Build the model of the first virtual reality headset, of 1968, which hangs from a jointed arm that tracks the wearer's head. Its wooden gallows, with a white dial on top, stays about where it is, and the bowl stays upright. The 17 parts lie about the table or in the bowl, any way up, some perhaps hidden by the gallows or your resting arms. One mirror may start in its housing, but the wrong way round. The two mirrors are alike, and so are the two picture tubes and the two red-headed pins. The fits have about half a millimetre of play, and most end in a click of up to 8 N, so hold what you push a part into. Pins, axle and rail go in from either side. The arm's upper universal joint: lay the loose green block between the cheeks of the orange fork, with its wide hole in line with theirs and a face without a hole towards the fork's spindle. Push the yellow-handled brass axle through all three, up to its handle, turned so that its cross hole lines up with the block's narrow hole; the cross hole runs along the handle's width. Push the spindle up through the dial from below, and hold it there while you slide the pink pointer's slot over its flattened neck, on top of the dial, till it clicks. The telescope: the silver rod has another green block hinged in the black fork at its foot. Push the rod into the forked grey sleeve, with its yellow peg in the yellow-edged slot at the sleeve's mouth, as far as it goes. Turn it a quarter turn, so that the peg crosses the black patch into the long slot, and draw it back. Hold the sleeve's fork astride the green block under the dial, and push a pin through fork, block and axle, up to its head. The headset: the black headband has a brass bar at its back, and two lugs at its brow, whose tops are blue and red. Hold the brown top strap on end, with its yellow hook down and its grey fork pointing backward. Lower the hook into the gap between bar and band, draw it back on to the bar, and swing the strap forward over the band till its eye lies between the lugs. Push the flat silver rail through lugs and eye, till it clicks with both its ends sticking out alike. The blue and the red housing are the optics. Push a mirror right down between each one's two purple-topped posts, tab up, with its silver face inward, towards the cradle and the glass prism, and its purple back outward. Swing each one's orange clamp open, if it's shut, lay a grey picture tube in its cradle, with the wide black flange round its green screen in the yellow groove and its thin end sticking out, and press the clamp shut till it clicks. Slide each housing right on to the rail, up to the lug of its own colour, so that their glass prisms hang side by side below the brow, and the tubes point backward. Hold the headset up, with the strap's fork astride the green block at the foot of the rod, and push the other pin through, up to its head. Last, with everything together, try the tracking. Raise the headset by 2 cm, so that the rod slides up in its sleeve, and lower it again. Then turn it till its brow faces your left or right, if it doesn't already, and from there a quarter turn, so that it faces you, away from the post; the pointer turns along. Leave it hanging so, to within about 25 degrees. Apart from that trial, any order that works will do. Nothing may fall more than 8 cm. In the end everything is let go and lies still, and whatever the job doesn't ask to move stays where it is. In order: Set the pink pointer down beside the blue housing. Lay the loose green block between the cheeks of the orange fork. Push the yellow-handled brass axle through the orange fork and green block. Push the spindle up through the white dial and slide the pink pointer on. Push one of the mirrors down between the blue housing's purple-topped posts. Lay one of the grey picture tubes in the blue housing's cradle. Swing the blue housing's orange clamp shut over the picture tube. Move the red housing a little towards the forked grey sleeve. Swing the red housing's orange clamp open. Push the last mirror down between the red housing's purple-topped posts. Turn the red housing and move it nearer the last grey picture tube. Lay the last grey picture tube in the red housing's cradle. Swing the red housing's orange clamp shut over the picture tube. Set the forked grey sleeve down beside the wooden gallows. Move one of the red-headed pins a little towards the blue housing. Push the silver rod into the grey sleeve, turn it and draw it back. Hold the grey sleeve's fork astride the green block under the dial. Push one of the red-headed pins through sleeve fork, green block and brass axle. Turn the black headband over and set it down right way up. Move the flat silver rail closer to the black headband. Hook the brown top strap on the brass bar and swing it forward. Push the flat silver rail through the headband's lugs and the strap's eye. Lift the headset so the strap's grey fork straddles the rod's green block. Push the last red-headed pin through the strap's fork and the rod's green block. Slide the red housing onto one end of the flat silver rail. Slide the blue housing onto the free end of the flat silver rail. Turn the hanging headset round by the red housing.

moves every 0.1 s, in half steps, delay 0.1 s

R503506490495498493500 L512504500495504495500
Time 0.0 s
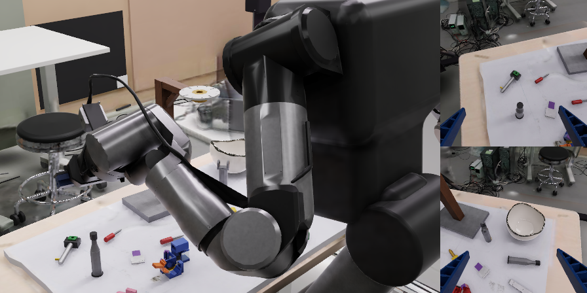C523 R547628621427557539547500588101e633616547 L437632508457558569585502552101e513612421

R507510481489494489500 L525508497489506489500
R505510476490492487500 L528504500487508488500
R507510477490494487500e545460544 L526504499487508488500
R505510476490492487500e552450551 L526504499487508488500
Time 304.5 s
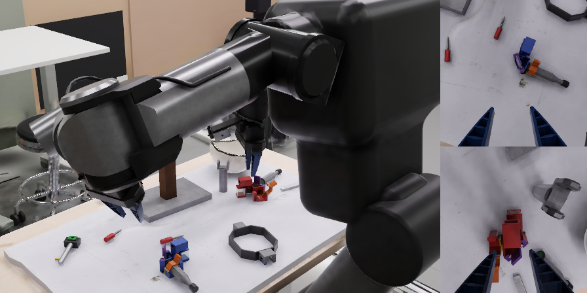C523 R520675613496600504476495597038e584589604 L456655512524587543587500451039e465574426

R502486518525512523500
R502490516525510523500
R504488519525508525500
R502486514523506525500
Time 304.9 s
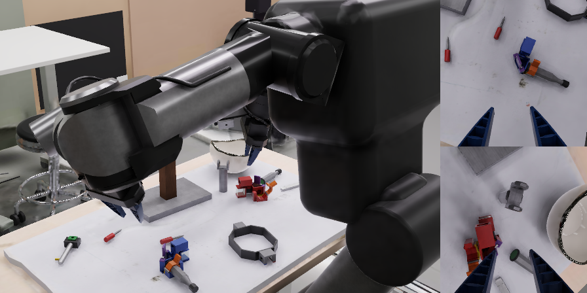C523 R518670619477593528489469595038e595588606 L456655512524587543587500451039e465574426

R504484515523506527500
R501484510523504527500
R501482508523500527500
R499480508520496529500
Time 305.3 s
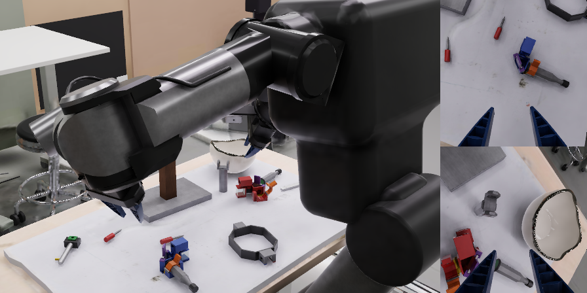C523 R517665623462582543500454589038e604590604 L456655512524587543587500451039e465574426

R501480504519494529500
R503478504519492529500
R500476500517488528500
R500478500517484528500
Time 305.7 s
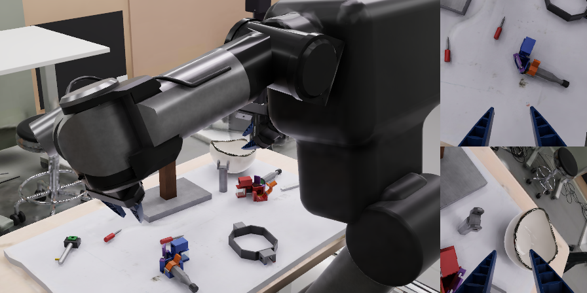C523 R515659624440562552508440580038e616592600 L456655512524587543587500451039e465574426

R499480496515480526500
R503484494511478524500
R501486490510472519500
R503490490508470515500
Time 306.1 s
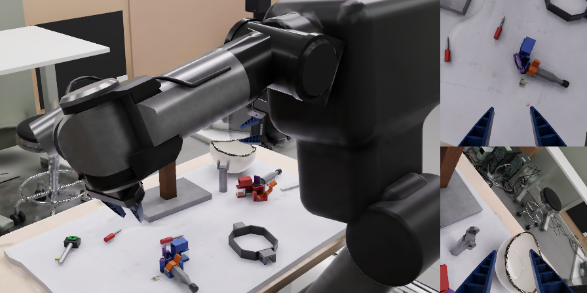C523 R513654623423545546507435576038e624592596 L456655512524587543587500451039e465574426

R503496490505468509500
R504502488505466505500
R505508491502464498500
R507518491499466494500
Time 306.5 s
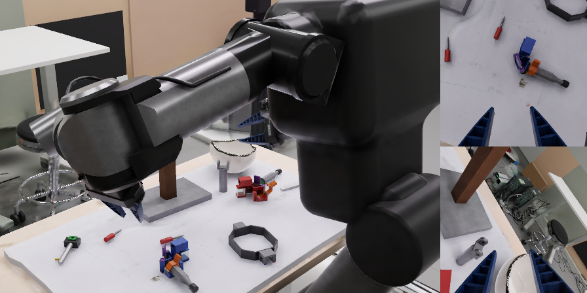C523 R513653618411539522488433573038e631592592 L456655512524587543587500451039e465574426

R509518495500468488500
R512524498498470484500
R510522503498472482500
R507520507498478482500
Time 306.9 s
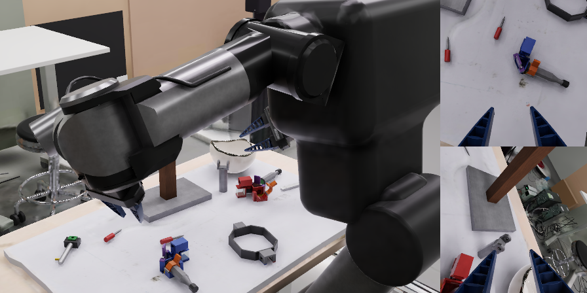C523 R515658616412548502467436569038e631595590 L456655512524587543587500451039e465574426

R505516505500484484500
R508518503500486482500
R509522505501486478500
R509520507501486480500
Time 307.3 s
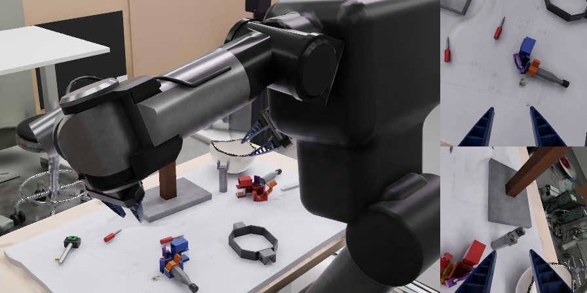C523 R517664617421561491448444565038e626590597 L456655512524587543587500451039e465574426

R509520509501488480500
R513522512501490478500
R513520512501490476500
R507510509502494486500
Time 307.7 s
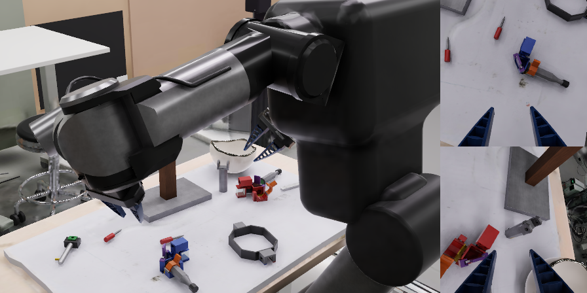C523 R520668618431571485437452561038e621587601 L456655512524587543587500451039e465574426

R507510511504494486500
R515518512503494480500
R512518516503494476500
R507510511502496484500
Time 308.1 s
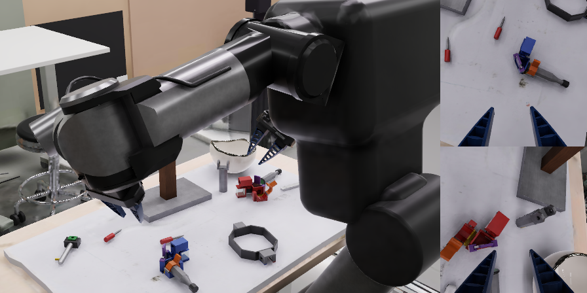C523 R523672621444581484428462557038e615584604 L456655512524587543587500451039e465574426

R505510509502498486500
R512516514503498480500
R512516516503496478500
R506510513502498484500
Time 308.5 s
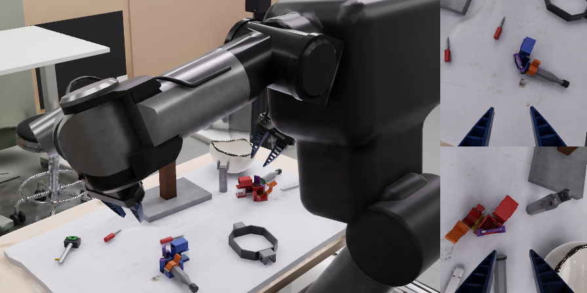C523 R526675623456588484422471556038e610583607 L456655512524587543587500451039e465574426

R506510513504500484500
R512512514505500480500
R510510513505498480500
R508508513504498484500
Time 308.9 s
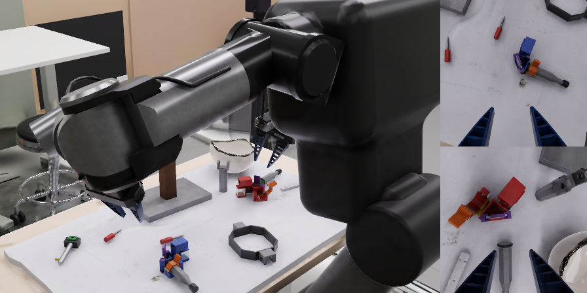C523 R529677626466593486420479556038e605582608 L456655512524587543587500451039e465574426

R506508513504500486500
R508508513504502486500
R507506511504500486500
R507504509504500488500
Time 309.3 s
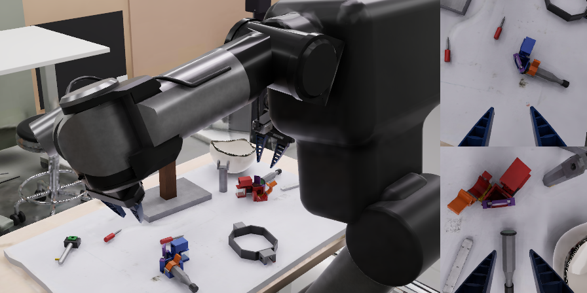C523 R531679629478597489418487556038e599582609 L456655512524587543587500451039e465574426

R505504509503500490500
R505506509503500490500
R503504506503500492500
R501502504503500494500
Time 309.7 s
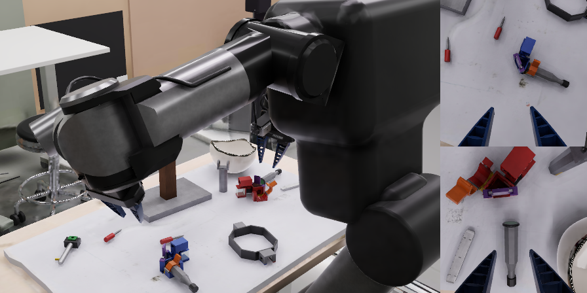C523 R533680631483598491417491556038e596582609 L456655512524587543587500451039e465574426

R503502504503502494500
R503504504501502492500
R505504507501500492500
R503502506503500492500
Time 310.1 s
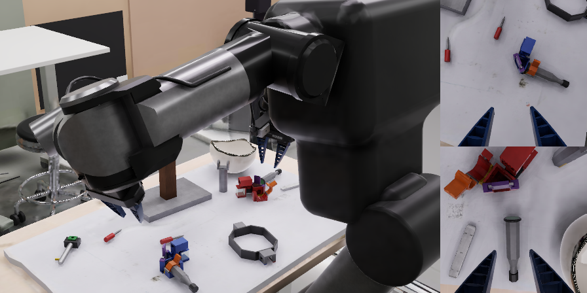C523 R534681632488599493418494557038e594582609 L456655512524587543587500451039e465574426

R505504507503500492500
R503504504503500494500
R503504506503500492500
R503502506501500492500
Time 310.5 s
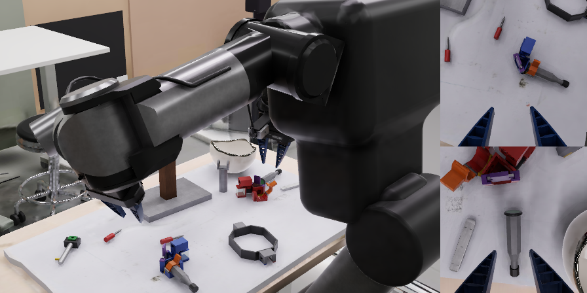C523 R535682634494600495418498557038e591582608 L456655512524587543587500451039e465574426

R501502506501500494500
R502502502
hold
hold
